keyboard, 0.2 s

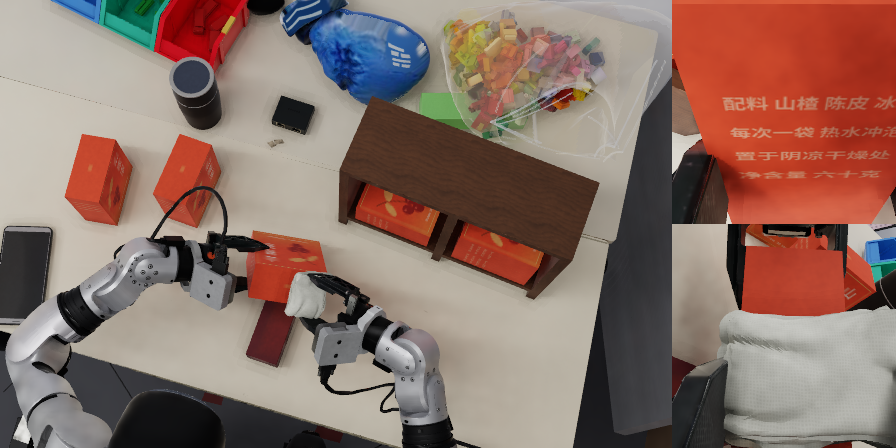R -31 1211 264, -80 32 51, 20 -66 72, 57. L -105 1270 325, 88 47 11, -23 60 -76, 49. Camera 1392, 0 96 29, 100 0 0

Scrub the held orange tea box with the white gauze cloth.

R> x40 L> x42
